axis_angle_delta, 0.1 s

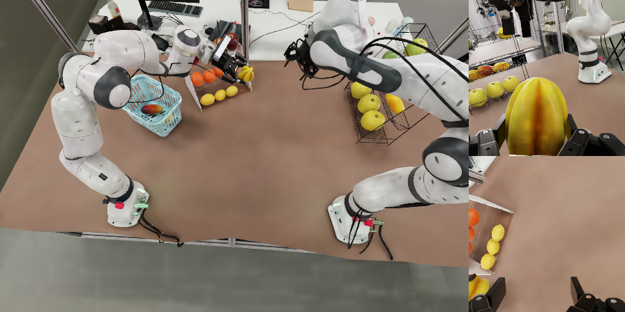R 445 -197 432, 20 19 -96, -56 -78 -27, 79. L 485 -13 353, -32 -89 -32, -90 39 -18, 71. Camera -286 2 1112, 44 2 -90, 7 -100 1

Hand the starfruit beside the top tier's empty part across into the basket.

right position: 1.7 -5.4 0.7; rotation: -0.66 0.16 -0.73 11.0; gripper: 7.9
left position: -2.5 5.6 -0.4; rotation: 0.68 0.45 0.58 8.0; gripper: 3.1
